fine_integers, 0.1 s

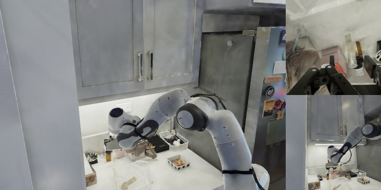R 740 135 136, 42 -21 -88, 44 90 0, 54. Camera -325 714 851, 77 -56 -30, -59 -81 0
74025,13526,13632,5973,25942,-1539,5413

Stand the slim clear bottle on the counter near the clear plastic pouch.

77963,14324,13279,7875,25141,-2167,5390
